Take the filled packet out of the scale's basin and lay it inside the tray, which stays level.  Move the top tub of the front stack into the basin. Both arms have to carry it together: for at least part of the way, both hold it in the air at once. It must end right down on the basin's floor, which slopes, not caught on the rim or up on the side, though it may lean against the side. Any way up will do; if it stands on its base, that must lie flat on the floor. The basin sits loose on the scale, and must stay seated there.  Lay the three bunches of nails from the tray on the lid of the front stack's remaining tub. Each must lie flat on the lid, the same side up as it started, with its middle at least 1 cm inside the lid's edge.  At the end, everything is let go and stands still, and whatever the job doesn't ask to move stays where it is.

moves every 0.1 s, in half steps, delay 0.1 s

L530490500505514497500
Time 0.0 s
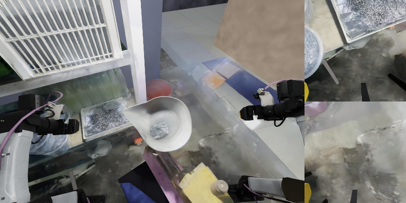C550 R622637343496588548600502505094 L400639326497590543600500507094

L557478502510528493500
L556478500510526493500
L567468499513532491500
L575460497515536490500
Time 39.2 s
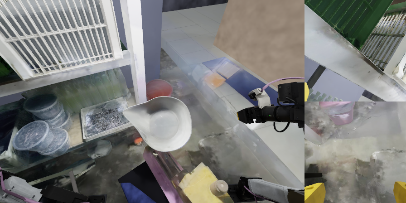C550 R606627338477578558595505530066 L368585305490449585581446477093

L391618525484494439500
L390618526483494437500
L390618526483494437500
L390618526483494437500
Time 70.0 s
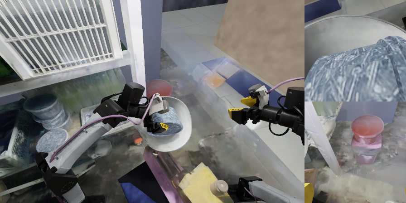C550 R590613339450549571583504556089 L516623331585551515509515401093

R545536490483514484500 L510456472511518478490
R521528484488506490500 L509472473505516484490
R510518481494502492500 L509486475501516488490
R507514483495502494500 L509488475501514488490
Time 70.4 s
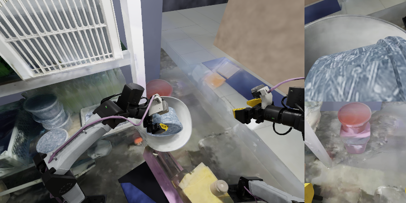C550 R597617340458556572587502549089 L516623331585550516509516402093

R507512483495500496500 L508498476498514492490
R507512483495500496500 L508506476495514496490
R507510483 L506512477492512497490
R504510482 L506518477490512498490
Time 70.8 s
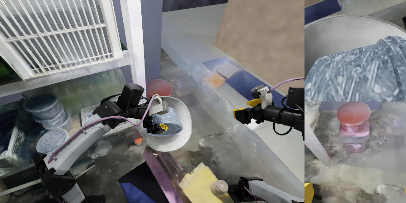C550 R597617340459557572587502548089 L516623331585550516509516402093

R504510482 L506524477489512501490
R502510483 L503530476488512502490
R503508485 L503536476486510503490
R503508485 L503540476484510504490
R505510484 L504538478484510504490
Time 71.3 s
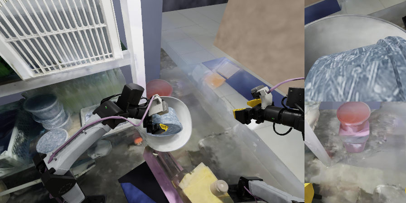C550 R597617340459557571587502549089 L516623331585550515508516402093

R505510484 L504538478484510504490
R505510484 L504538478484510504490
R503510485 L504538478484510504490
R503510485 L504538478484510504490
R503510485 L504538478484510504490
R505510484 L504538478484510504490
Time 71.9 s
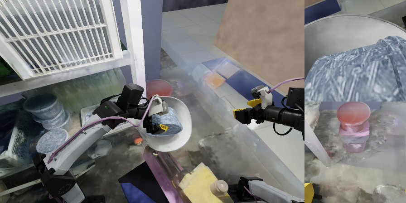C550 R597617340459557571587501549089 L516623331585550515508517402093

R505510484 L505536479482508505490
R503508485 L504536482483506507490
R502506487 L503536485483504507490
R502506487 L503536485483504507490
